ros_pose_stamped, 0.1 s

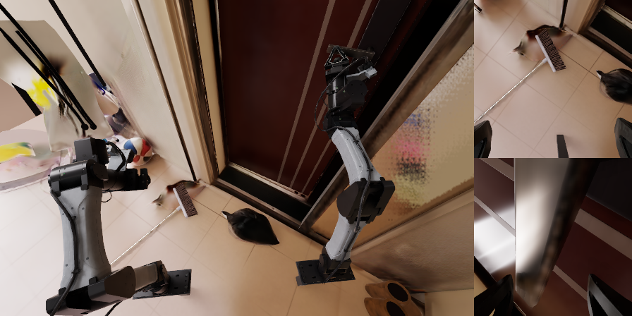R 547 -353 973, 83 -11 54, 41 -53 -74, 61. L 270 369 703, 49 1 -87, 3 -100 1, 98. Camera -91 27 1242, 63 -3 -78, -7 -100 -1
right_pose: {position: {x: 0.5468, y: -0.3531, z: 0.9727}, orientation: {x: -0.392, y: 0.273, z: -0.782, w: 0.401}}
right_gripper: {position: 0.0614}
left_pose: {position: {x: 0.2701, y: 0.3686, z: 0.7028}, orientation: {x: -0.967, y: -0.015, z: -0.253, w: 0.000}}
left_gripper: {position: 0.0982}

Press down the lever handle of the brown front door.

right_pose: {position: {x: 0.5567, y: -0.3639, z: 0.9544}, orientation: {x: -0.394, y: 0.303, z: -0.786, w: 0.368}}
right_gripper: {position: 0.0833}
left_pose: {position: {x: 0.2701, y: 0.3686, z: 0.7029}, orientation: {x: -0.967, y: -0.015, z: -0.253, w: 0.000}}
